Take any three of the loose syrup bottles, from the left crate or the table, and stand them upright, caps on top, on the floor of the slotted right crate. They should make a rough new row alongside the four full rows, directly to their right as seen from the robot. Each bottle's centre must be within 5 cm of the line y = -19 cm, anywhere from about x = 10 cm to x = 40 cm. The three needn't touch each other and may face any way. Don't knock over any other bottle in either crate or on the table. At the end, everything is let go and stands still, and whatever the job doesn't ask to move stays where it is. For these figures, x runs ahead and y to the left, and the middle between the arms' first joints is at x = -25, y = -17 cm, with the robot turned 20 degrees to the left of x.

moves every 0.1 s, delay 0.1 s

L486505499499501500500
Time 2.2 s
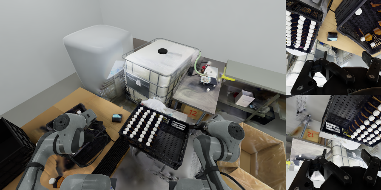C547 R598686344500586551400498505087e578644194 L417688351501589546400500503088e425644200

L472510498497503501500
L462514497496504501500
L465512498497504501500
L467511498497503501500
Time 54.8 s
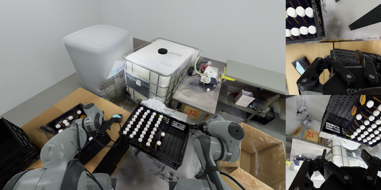C547 R598686344500586551400498505087e578644194 L426740355516598492446502416060e429616256

L465500497499494499500
L464500497499494499500
L465501498499494499500
L466500498498494499500
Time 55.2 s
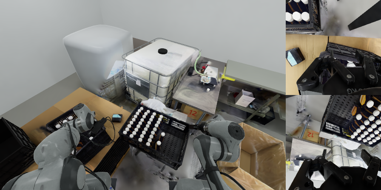C547 R598686344500586551400498505087e578644194 L411740353518598493454502411060e427616257

L465500497498495499500
L467500498499495500500
L479500499500497500500
L485501499
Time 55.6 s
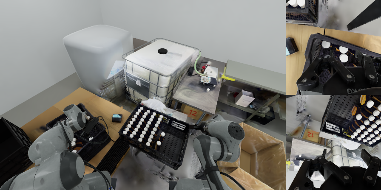C547 R598686344500586551400498505087e578644194 L398740352520598493461501408060e426616260

L484501500
L481501500
L485500500
L490500500
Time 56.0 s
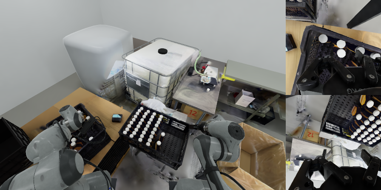C547 R598686344500586551400498505087e578644194 L392740351520598493462501408060e425616261

L490500500
L490500500499499500500
L491500500
L491500500
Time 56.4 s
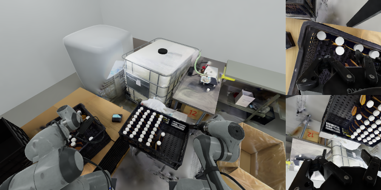C547 R598686344500586551400498505087e578644194 L389740351520598493462501407060e424616262

L492500500
L495500501
L498500501
hold
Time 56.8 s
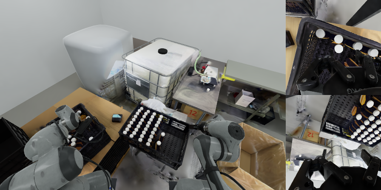C547 R598686344500586551400498505087e578644194 L387740351520598492463501407060e423616263

hold
hold
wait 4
L499514502
L499529504
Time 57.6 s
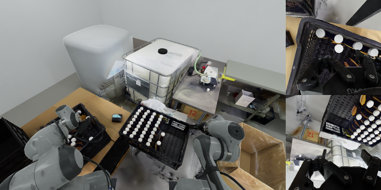C547 R598686344500586551400498505087e578644194 L387741351520598492462500407060e423616265

L500530505
L501529504
L500527502
L500527501
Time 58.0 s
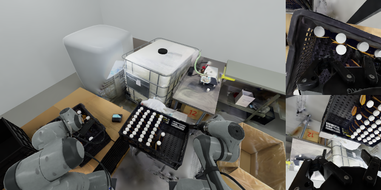C547 R598686344500586551400498505087e578644194 L386752352520598491462500407060e421617273

L500530502
L501529502
L500527500
L500522501
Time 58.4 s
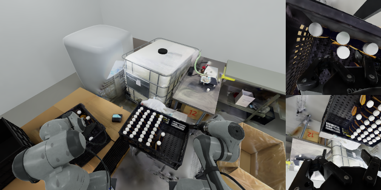C547 R598686344500586551400498505087e578644194 L386765352520598491462499407060e418619282

L501515502
L500513501
L500512501
L501503502501500500460
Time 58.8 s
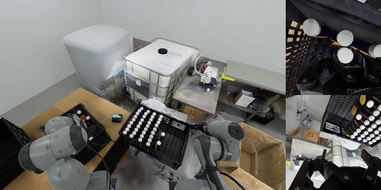C547 R598686344500586551400498505087e578644194 L386771352520598491462500407060e417621288

L501500501501500500460
L500500501501500500460
L500500500501500500460
L501500500500500500463
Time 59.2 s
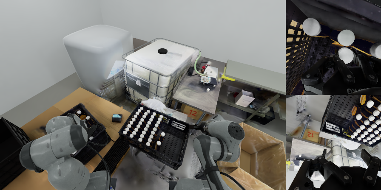C547 R598686344500586551400498505087e578644194 L386772352520598492462500407037e417621289

L501500500500500500464
L501500500500500500464
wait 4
L500491500
L500482500
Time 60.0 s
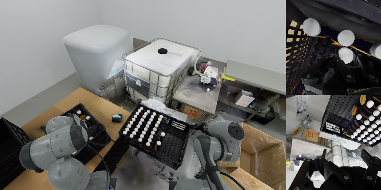C547 R598686344500586551400498505087e578644194 L387772352520598492462500407036e417621288

L499466500
L498456499
L497449498
L497447499
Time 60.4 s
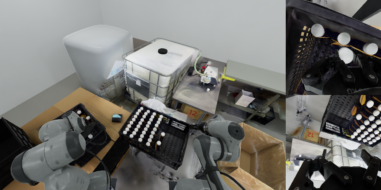C547 R598686344500586551400498505087e578644194 L387758353520598492462501407036e420618278

L496446499
L497446499
L497446499
L497446500
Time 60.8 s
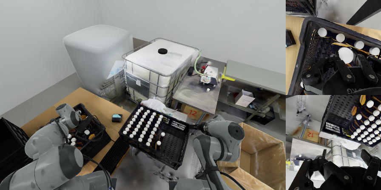C547 R598686344500586551400498505087e578644194 L387736353520598493462501407036e423616264

L496446500
L496446499
L497446498
L498446498
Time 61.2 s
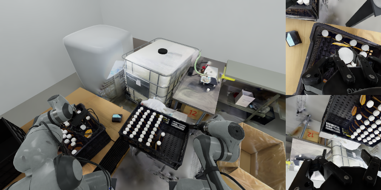C547 R598686344500586551400498505087e578644194 L386715354520598493462501407036e426616255

L498467499
L498489499
L498504499
L497501500
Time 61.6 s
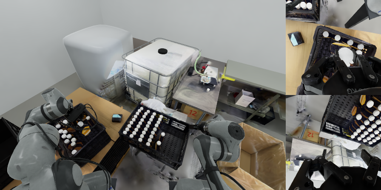C547 R598686344500586551400498505087e578644194 L386704353520598492462500407036e426616253

L497496500
L498497499
L499499498
hold
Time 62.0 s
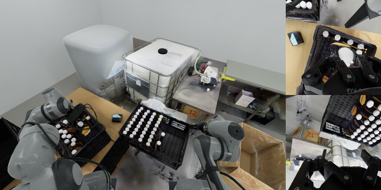C547 R598686344500586551400498505087e578644194 L386704354520598492462500407036e426616253

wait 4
L514500503
L529500506500502500490
L538500508
L535500508501501500490
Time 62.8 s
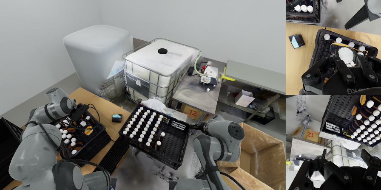C547 R598686344500586551400498505087e578644194 L393704355519598491460499408036e427616251

L532500508501501499490
L534500508500501500490
L535500508500502500490
L535500508
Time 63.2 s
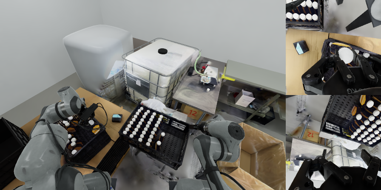C547 R598686344500586551400498505087e578644194 L407704357519598491458500409036e428617250

L533500508501501499490
L533501508
L535502508500501500490
L534502508500502500490
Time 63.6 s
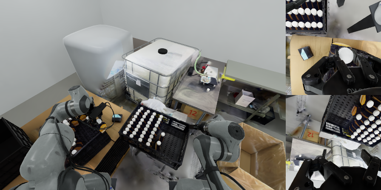C547 R598686344500586551400498505087e578644194 L421704360519598491456500410036e429617249

L534502509
L533503510500501499490
L534503509
L534504509500502500490
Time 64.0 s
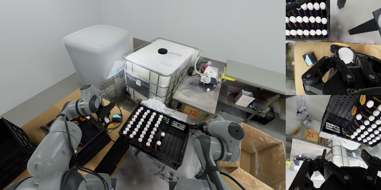C547 R598686344500586551400498505087e578644194 L435705362519598490453500412036e430616251

L534505509
L533505509500501500490
L534506510500501499490
L534505510500502499490
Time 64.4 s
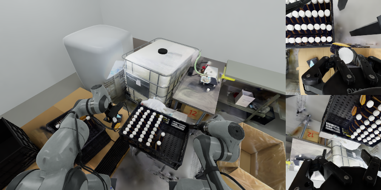C547 R598686344500586551400498505087e578644194 L449707365518598489450500413036e431616254

L534506509
L534506509500501500490
L534505509
L534505509500501500490
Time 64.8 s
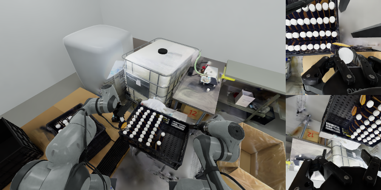C547 R598686344500586551400498505087e578644194 L463709368518598489448500415036e432616259

L534506509500502500490
L534506509
L534506509500501499490
L534505509500502499490
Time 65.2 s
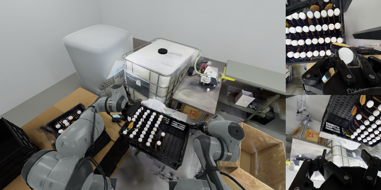C547 R598686344500586551400498505087e578644194 L477711370518598489446500416036e434616266

L534505509
L534505509500501500490
L534506509500502500490
L534506509
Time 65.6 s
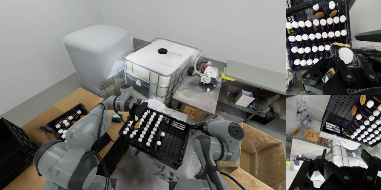C547 R598686344500586551400498505087e578644194 L491713373518598488443500418036e436617273

L533506509500501500490
L533506509500502500490
L534506509
L534506510500501500490
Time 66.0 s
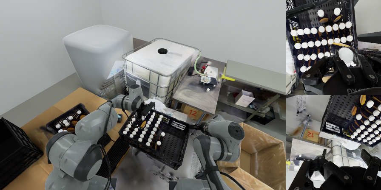C547 R598686344500586551400498505087e578644194 L504716376518598488441500419036e439619281

L534506509500502500490
L534505509
L533505509500501500490
L534506509500502500490
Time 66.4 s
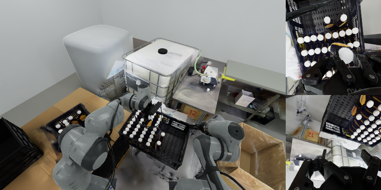C547 R598686344500586551400498505087e578644194 L518718379517598487439500421036e443622290

L535506509
L534505509499501500490
L534506509499502500490
L534505509
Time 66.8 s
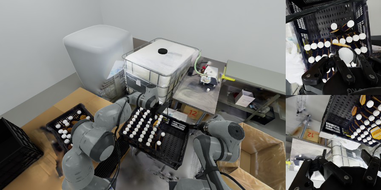C547 R598686344500586551400498505087e578644194 L532721381517598487437500423036e448627299

L534505509500501500490
L534506508500502501490
L534506508
L534506508500501500490
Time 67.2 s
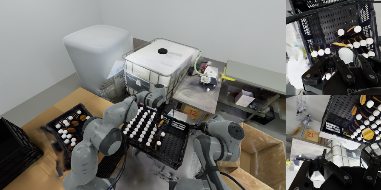C547 R598686344500586551400498505087e578644194 L546723384516598486434500425036e455635307

L532509508
L531512508499501500490
L531515508
L526522508
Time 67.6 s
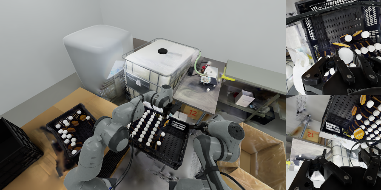C547 R598686344500586551400498505087e578644194 L559727386516598486433500426036e463644313

L519527506
L514529505
L509531504
L504533502
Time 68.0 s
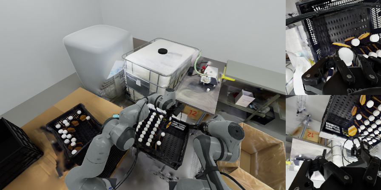C547 R598686344500586551400498505087e578644194 L566738388515598485433499426036e469653318

L500534501
L500535501
L501535500
L501535500
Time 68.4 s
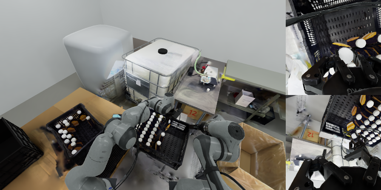C547 R598686344500586551400498505087e578644194 L566752388515598485433499426036e471658320

L502535501
L501534501
L501531501
L501520501
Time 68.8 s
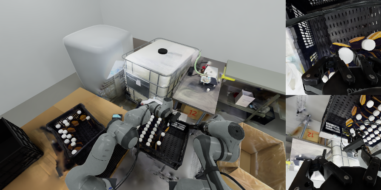C547 R598686344500586551400498505087e578644194 L566766388515598485433499426036e472663322

L501515501
L501514501
L502517500
L502515501
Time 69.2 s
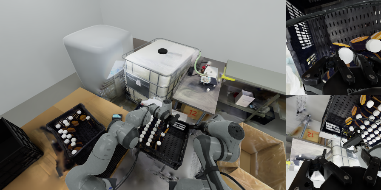C547 R598686344500586551400498505087e578644194 L566773388515598485433499426036e473666323

L501510501
L500504501
L501506500
L501507500
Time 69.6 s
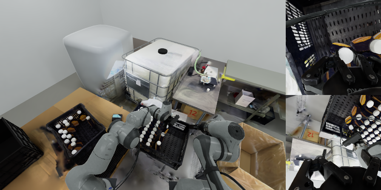C547 R598686344500586551400498505087e578644194 L566777388515598485433499426036e474668323

L501509500
L501509501
L501507501
L501504501
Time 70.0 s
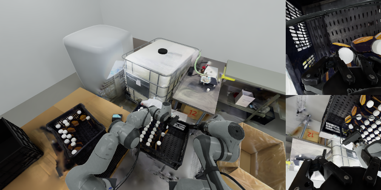C547 R598686344500586551400498505087e578644194 L566780388515598485433499426036e474670324

L501502501
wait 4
L501504500
L501507500
L500500500
hold
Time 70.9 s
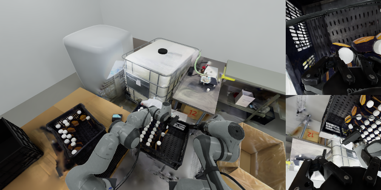C547 R598686344500586551400498505087e578644194 L567780389516598485433500426036e475670324

hold
hold
L500500500500500500524
L500500500500500500524
L500500500500500500524
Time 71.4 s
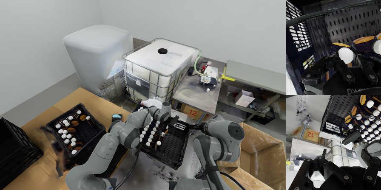C547 R598686344500586551400498505087e578644194 L567780389516598486433500426040e475670324

L499501499500500500517
L499501499500500500507
hold
hold
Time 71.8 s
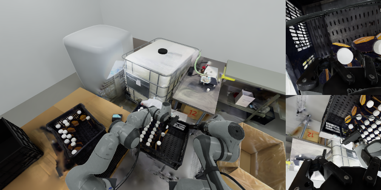C547 R598686344500586551400498505087e578644194 L567780389516598486433500426060e475670324

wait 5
L500482500
L500464500
L498446498
L496444496
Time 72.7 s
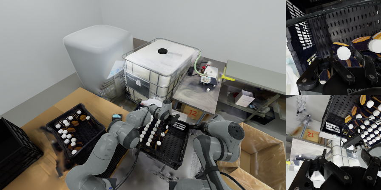C547 R598686344500586551400498505087e578644194 L567770389516598486433500426060e473665322

L492448491
L488449487
L484449483
L483449483
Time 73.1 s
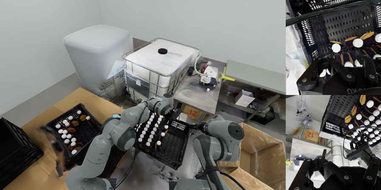C547 R598686344500586551400498505087e578644194 L563747385516598486433500426060e468652317

L490472489
L497494496
L503508501
L503504502
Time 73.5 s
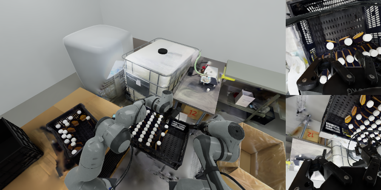C547 R598686344500586551400498505087e578644194 L559737382516598485433500426060e464643312

L501496501
hold
L500503500
L500502501
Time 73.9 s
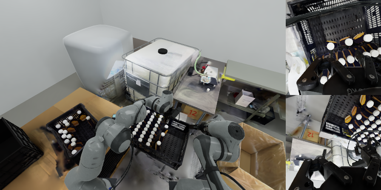C547 R598686344500586551400498505087e578644194 L560737382516598485433500426060e464644312

hold
hold
hold
hold
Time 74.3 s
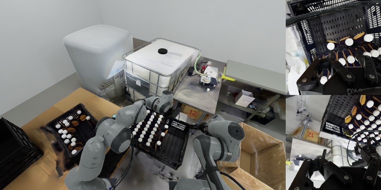C547 R598686344500586551400498505087e578644194 L560737382516598486433500426060e464644312

hold
hold
hold
hold
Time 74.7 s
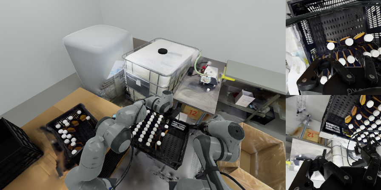C547 R598686344500586551400498505087e578644194 L560737382516598486433500426060e464644312

hold
hold
hold
hold
